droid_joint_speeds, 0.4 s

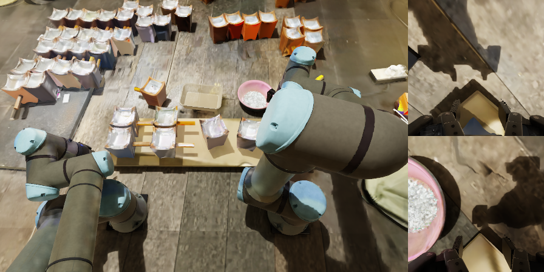R joints 71 -93 130 -126 -89 -153, 406 -298 88, -2 2 -100, -71 -70 0, 56. L joints 106 -136 157 -121 -107 60, 176 412 85, 23 -23 -95, 71 71 0, 55. Camera -185 -5 937, 49 2 -87, 2 -100 -1

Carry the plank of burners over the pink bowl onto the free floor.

[0.00, 0.01, 0.01, -0.03, 0.00, 0.00, 0.37, 0.00, 0.03, 0.02, -0.06, 0.00, 0.00, 0.37]
